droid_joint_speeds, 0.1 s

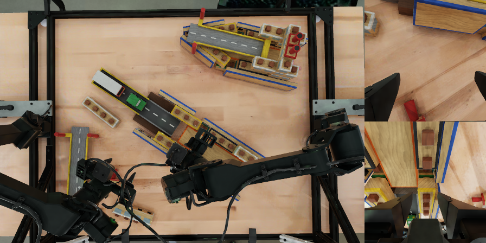R joints 17 120 97 -51 16 48, -79 -1 94, 21 32 -92, -83 55 0, 40. L joints -40 95 62 -54 -33 -105, -124 181 95, 38 -39 -84, -46 -87 19, 79. Camera -3 -2 851, 2 0 -100, -1 -100 0

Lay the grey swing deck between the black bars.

[-0.07, -0.81, -0.46, 0.06, -0.07, -0.25, 0.51, 0.33, -0.71, -0.52, -0.01, 1.16, -0.25, 0.00]
